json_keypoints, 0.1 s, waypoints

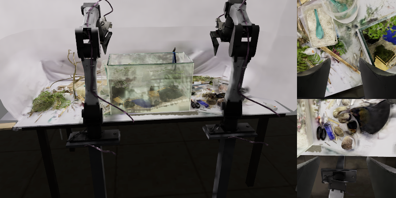R 277 -352 301, 47 1 -88, 1 -100 -1, 87. L 408 296 298, 55 -17 -82, -40 -91 -8, 53. Camera -911 157 578, 91 -9 -40, -10 -100 0
{"right": {"points": [220.8, -353.3, 406.8, 276.5, -298.1, 301.4, 277.5, -405.1, 300.2]}, "left": {"points": [342.7, 316.4, 396.5, 393.9, 263.1, 295.1, 423.0, 329.8, 301.1]}}

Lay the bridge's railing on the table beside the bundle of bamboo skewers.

{"right": {"points": [220.8, -353.3, 406.9, 276.6, -298.1, 301.5, 277.6, -405.1, 300.3]}, "left": {"points": [311.5, 279.4, 418.1, 357.3, 228.1, 313.3, 392.3, 290.9, 322.9]}}
